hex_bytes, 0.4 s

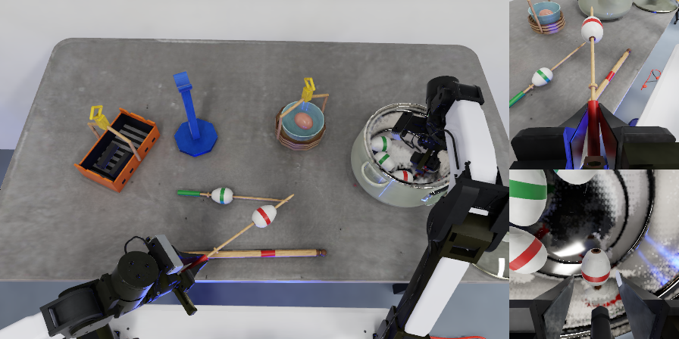R 449 754 417, 31 95 -2, 58 -18 79, 52. L -96 721 157, 64 61 47, 59 0 -81, 13. Camera 852, 2 89 45, 100 -2 0

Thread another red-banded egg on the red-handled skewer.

7F48008A78008008006B3800800800800800800FFF
